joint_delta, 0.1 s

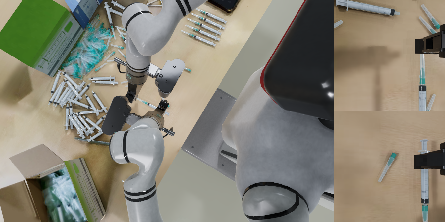R joints 84 117 -137 -46 -100 -61 55, 323 115 47, 1 31 -95, -8 95 31, 3. L joints -21 -100 117 112 130 89 -238, 224 109 45, 3 -31 -95, 8 -95 31, 8. Camera 182 154 754, 4 -8 -100, -85 -53 1

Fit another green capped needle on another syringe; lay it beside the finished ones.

R501499499501503500500497 L499501499501499502499513
